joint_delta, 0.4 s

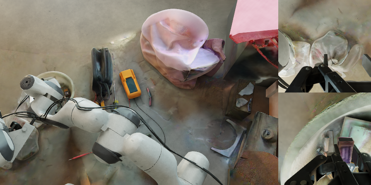R joints 48 57 -2 -62 -6 121 71, 562 288 54, 11 -5 -99, 39 92 -1, 26. L joints 26 -52 -4 -153 -1 107 -32, 284 382 342, 6 8 -99, -81 59 0, 63. Camera -10 -74 1315, 39 -8 -92, -20 -98 0

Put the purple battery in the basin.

R496525503517502512492486 L500500500500500500500499
